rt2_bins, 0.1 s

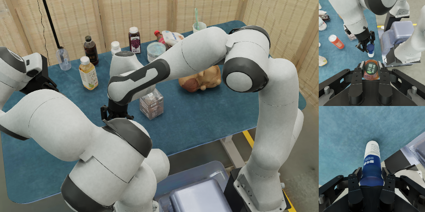R 286 259 154, -31 26 -92, -64 -76 0, 46. L 278 413 403, -1 -53 -85, -100 1 1, 28. Camera -471 276 1277, 59 -15 -80, -26 -97 0

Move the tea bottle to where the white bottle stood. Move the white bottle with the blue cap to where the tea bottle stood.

0 128 128 127 128 128 127 213 127 127 128 128 127 128 254
